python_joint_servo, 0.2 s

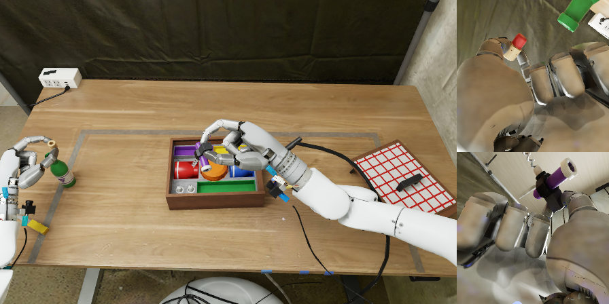R joints -6 -63 -89 -105 19 47 -23, 425 30 362, -25 96 -9, -94 -27 -22, 12, tips -59 -154 224, -57 -175 225, -31 -147 129, -10 -149 125, 9 -156 118. L joints 63 34 -7 -63 -4 -44 8, 554 436 203, 68 -70 -21, 73 66 19, 13, tips -47 154 215, -48 180 218, -20 149 122, 1 151 118, 20 157 110. Camera 26 -13 889, 59 0 -80, -1 -100 0
right.servo_j([-0.099, -1.101, -1.561, -1.834, 0.340, 0.819, -0.405])
right.gripper.move(0.012)
right.move_thumb(-0.059, -0.154, 0.224)
right.move_index(-0.057, -0.175, 0.225)
right.move_middle(-0.031, -0.147, 0.129)
right.move_ring(-0.010, -0.149, 0.125)
right.move_little(0.009, -0.156, 0.118)
left.servo_j([1.092, 0.598, -0.116, -1.101, -0.072, -0.770, 0.132])
left.gripper.move(0.013)
left.move_thumb(-0.047, 0.154, 0.215)
left.move_index(-0.048, 0.180, 0.218)
left.move_middle(-0.020, 0.149, 0.122)
left.move_ring(0.001, 0.151, 0.118)
left.move_little(0.020, 0.157, 0.110)

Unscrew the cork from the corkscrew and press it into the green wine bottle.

right.servo_j([-0.129, -1.101, -1.550, -1.848, 0.358, 0.811, -0.421])
right.gripper.move(0.000)
right.move_middle(-0.031, -0.147, 0.130)
right.move_little(0.009, -0.156, 0.117)
left.servo_j([1.097, 0.559, -0.131, -1.118, -0.104, -0.705, 0.165])
left.gripper.move(0.000)
left.move_thumb(-0.047, 0.153, 0.215)
left.move_index(-0.048, 0.179, 0.218)
left.move_middle(-0.020, 0.150, 0.122)
